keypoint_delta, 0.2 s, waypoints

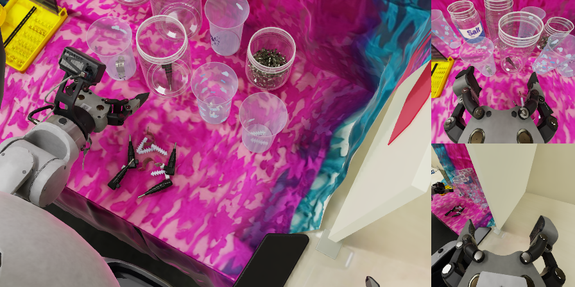R 273 698 47, -4 21 98, 100 5 3, 121. L -176 821 398, 44 39 81, 88 1 -48, 104. Camera 946, 0 95 32, 100 0 0

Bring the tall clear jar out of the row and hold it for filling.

R450557496455492464445523517 L532546484506486507485490508
